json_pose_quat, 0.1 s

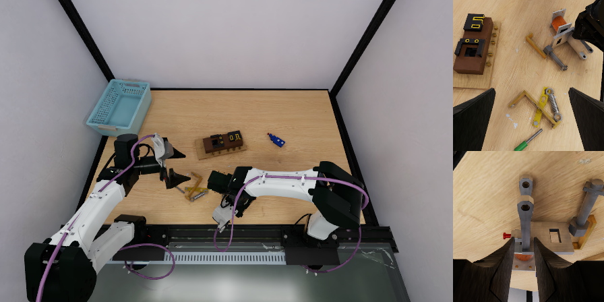R 137 -79 54, 4 -5 -100, 67 74 -1, 22. L 211 141 174, 27 -92 -28, -96 -29 3, 89. Camera -119 -3 849, 50 0 -86, 0 -100 0
{"right": {"position": [0.137, -0.079, 0.054], "rotation": [0.029, 0.360, 0.932, -0.015], "gripper": 0.022}, "left": {"position": [0.211, 0.141, 0.174], "rotation": [0.367, 0.647, -0.468, 0.476], "gripper": 0.089}}

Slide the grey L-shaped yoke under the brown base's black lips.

{"right": {"position": [0.140, -0.073, 0.039], "rotation": [0.031, 0.358, 0.933, -0.001], "gripper": 0.023}, "left": {"rotation": [0.368, 0.647, -0.468, 0.476]}}
